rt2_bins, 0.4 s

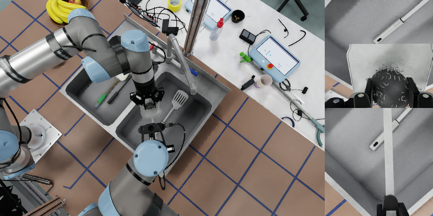R 435 -246 302, -1 -2 -100, 76 -65 0, 20. L 559 -101 292, -29 -33 -90, 76 -65 0, 40. Camera 492 -229 976, 13 12 -98, 64 -77 -1

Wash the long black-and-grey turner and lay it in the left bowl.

0 128 128 128 128 128 128 254 140 142 126 127 129 128 255
